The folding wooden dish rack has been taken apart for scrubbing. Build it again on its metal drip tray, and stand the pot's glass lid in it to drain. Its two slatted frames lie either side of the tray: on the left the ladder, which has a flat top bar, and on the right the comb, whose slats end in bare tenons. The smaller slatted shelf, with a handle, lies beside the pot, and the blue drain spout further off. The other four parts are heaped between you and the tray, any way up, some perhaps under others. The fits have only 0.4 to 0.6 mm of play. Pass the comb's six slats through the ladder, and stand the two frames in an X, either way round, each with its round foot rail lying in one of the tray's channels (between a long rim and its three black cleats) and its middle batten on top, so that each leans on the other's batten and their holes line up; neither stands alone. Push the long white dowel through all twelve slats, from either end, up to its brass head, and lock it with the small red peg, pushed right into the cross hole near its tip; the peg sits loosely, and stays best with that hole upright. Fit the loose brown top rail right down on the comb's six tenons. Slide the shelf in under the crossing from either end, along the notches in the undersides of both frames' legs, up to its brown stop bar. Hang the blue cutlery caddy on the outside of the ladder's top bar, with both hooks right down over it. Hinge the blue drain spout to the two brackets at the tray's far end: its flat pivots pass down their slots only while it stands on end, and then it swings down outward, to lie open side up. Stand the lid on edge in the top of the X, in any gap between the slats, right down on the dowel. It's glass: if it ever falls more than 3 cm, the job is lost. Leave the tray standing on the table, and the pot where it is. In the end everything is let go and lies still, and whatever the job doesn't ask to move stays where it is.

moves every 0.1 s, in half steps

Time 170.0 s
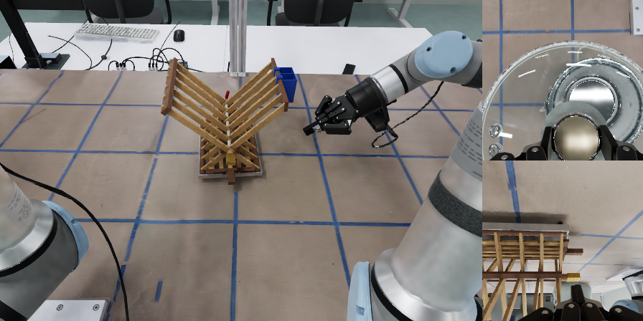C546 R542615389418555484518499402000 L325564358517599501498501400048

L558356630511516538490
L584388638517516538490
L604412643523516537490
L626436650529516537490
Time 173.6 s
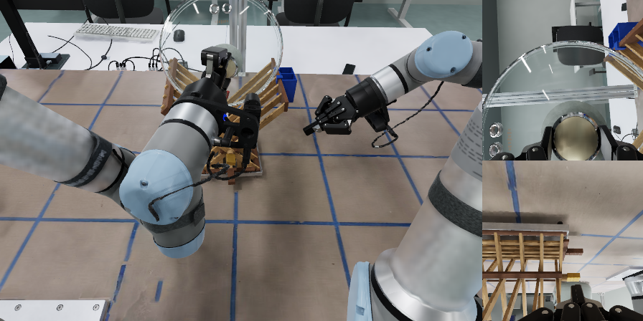C546 R542615389418555484518499402000 L495566378522504597495600497048

L518580511508506490490
L511572532504504494490
L503564544
L501544536
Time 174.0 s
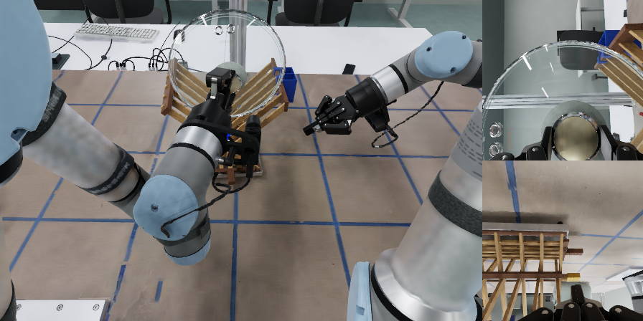C546 R542615389418555484518499402000 L497576380525500597499600500048

L501528526
L500516514
L500508506
hold
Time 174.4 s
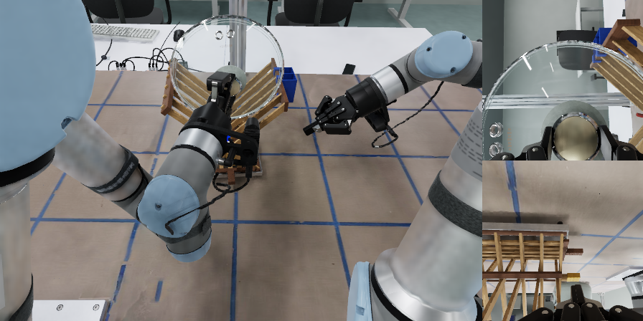C546 R542615389418555484518499402000 L497579382525500597500600500048

hold
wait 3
L500516500
L500534500
L500552498
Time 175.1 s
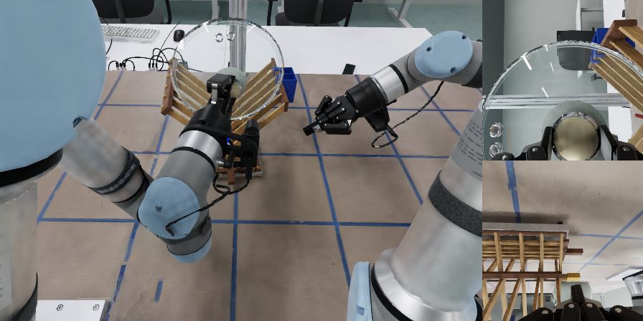C546 R542615389418555484518499402000 L497580382525500597500600500048

L500564498
L500570498
L502574498502498500490
L502568498
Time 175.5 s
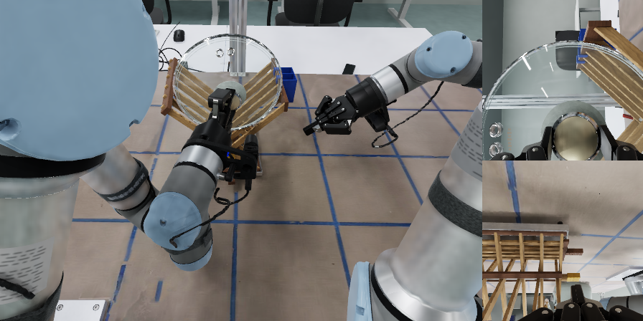C546 R542615389418555484518499402000 L498587382525500597500600500048

L502560498
L500548498
L500538498
L500532498
